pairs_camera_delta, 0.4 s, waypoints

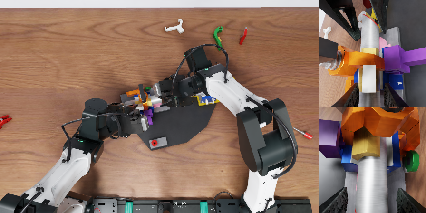R 9 -30 897, -72 26 64, -23 -96 14, 50. L -79 11 850, 58 -37 73, 18 93 33, 26. Camera 908, 0 -32 -95

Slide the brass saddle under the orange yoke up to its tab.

R: position x=+0 y=+0 z=+0 rotation rx=+0.1 ry=+0.0 rz=-0.1 grip=+1 | L: position x=+0 y=-4 z=-1 rotation rx=+0.4 ry=-0.1 rz=-0.2 grip=-1
